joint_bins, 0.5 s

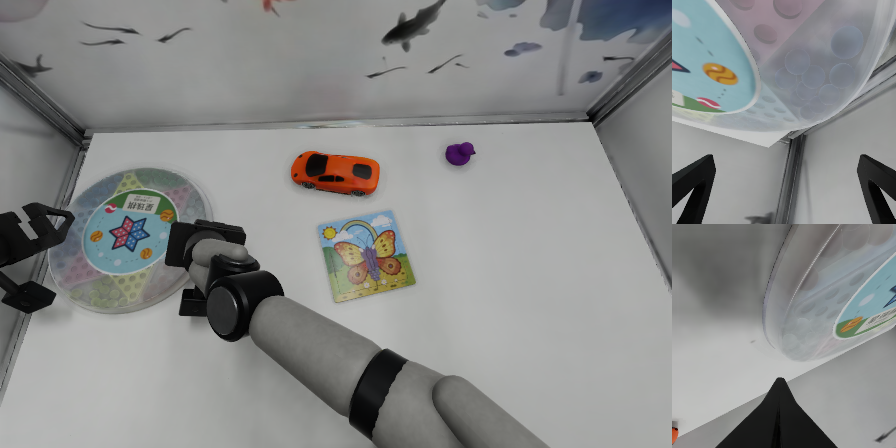R joints -46 -10 -72 -52 -75 0 -34, 548 207 56, 60 35 -72, 0 90 44, 0. L joints -33 49 -25 -60 -105 -33 0, 553 476 67, 64 5 -76, -31 93 -21, 89. Camera 350 -4 551, 39 -2 -92, -1 -100 1

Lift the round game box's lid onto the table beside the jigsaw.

136 121 129 142 120 128 136 0 129 115 133 144 112 132 137 253
